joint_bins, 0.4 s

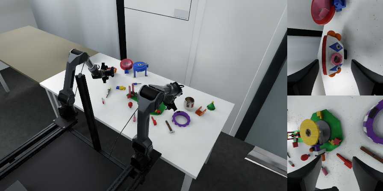R joints 0 97 -61 34 51 -8, 350 -208 135, 22 40 -89, -17 -88 -44, 59. L joints 7 118 -50 -27 -40 95, 474 420 75, 79 42 -45, -34 -31 -89, 64. Camera -458 -636 948, 63 45 -63, 59 -81 1

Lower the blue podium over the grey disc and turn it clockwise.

128 128 128 128 128 128 151 126 121 136 126 127 128 164
